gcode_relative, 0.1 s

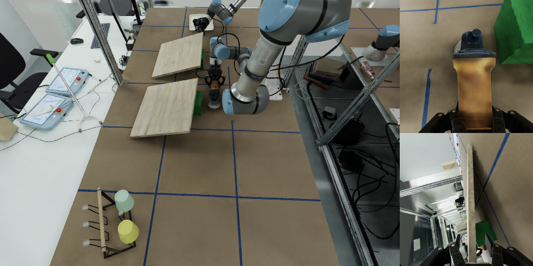R 452 -491 105, 36 93 -11, -31 1 -95, 57. L 313 65 21, -1 34 -94, 100 -4 -2, 54. Camera 374 1121 1000, 3 -57 -82, -100 -3 -1

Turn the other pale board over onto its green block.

T1 G91 G1 X0.9 Y2.7 Z-0.6 A0.0 B0.0 C0.0 S57.0
T2 G91 G1 X0.0 Y0.0 Z0.0 A0.0 B0.0 C0.0 S15.1
